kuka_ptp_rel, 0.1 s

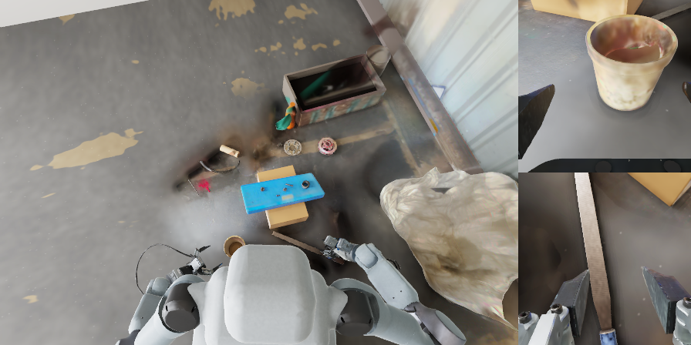R joints -91 33 13 99 10 -11 -31, 256 -270 108, 28 45 -85, 88 -48 3, 47. L joints 105 -54 -30 -81 -15 -34 41, 197 238 120, 56 -71 -43, -78 -62 0, 101. Camera 21 14 1561, 39 2 -92, 3 -100 -1

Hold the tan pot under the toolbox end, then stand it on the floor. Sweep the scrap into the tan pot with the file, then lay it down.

R: PTP_REL {A1 0.83, A2 -0.08, A3 -1.03, A4 -0.94, A5 -0.92, A6 0.90, A7 -0.74}
R: GRIP(45.2)
L: PTP_REL {A1 -1.52, A2 -0.49, A3 0.99, A4 2.24, A5 0.81, A6 -1.65, A7 0.48}
